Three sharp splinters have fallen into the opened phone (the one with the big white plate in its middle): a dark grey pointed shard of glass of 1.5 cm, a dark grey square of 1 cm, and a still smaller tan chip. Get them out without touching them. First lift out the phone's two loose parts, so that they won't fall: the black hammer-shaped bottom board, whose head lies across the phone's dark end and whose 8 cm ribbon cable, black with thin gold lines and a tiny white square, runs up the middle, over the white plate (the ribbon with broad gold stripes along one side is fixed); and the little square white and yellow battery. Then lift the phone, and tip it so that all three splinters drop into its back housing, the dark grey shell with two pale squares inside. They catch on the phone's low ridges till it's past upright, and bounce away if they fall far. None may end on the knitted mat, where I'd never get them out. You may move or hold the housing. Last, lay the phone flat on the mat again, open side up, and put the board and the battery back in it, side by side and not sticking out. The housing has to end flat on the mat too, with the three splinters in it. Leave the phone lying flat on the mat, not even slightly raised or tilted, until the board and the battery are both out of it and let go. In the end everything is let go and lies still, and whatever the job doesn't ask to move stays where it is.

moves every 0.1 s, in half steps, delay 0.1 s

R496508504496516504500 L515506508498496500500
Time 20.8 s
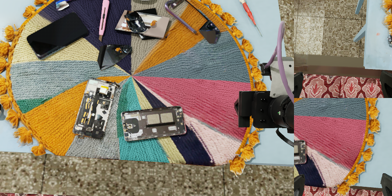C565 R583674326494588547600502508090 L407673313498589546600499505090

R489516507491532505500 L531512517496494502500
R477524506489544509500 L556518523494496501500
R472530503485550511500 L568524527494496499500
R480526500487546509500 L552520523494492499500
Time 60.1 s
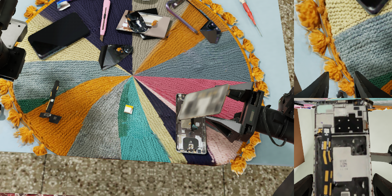C565 R560684330407511534466505406070 L449701350505598518597500477029

R491484491511496491490
R484466482520494484490
R474458473527488474490
R469456467531486469490
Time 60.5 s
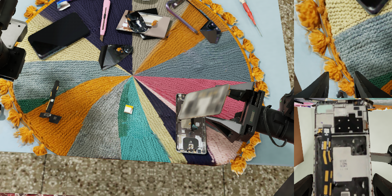C565 R559681329407512534467511406070 L449701350505598518597500477029

R461468464530480463490
R459478462528478457490
R460484460529476453490
R461488462531476451490
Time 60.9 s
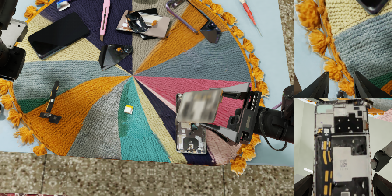C565 R553675322406522527480529406070 L449701350505598518597500477029

R467496467529476449490
R471502471529478449490
R476508476529478449490
R480510480529480447490
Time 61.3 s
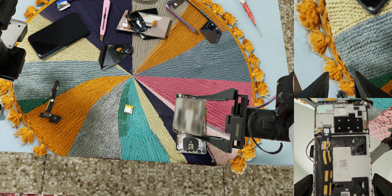C565 R547674316409538518500542409070 L449701350505598518597500477029

R485510487531482447490
R489510491531484447490
R492512499533484447490
R495510506535486447490
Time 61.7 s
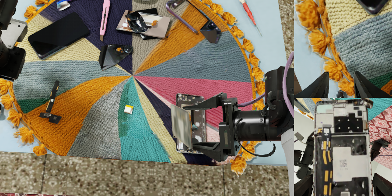C565 R543676311417555511521548415070 L449701350505598518597500477029

R496518522533486445490
R499522534531488445490
R498520544533490445490
R497516554535492447490
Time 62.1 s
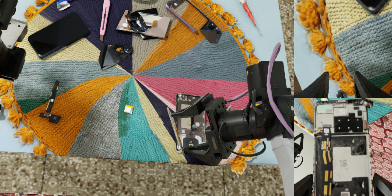C565 R540679310430571507542549423070 L449701350505598518597500477029

R494516560537492447490
R492512564539492448490
R489514571541494448490
R485514575541494448490
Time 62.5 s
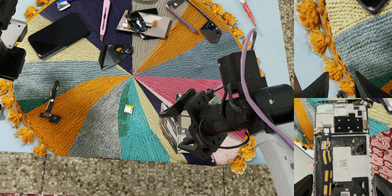C565 R536682313447585508561544434070 L449701350505598518597500477029

R478514580543496450490
R472512584545496452490
R466512585547496452490
R460510587549496454490
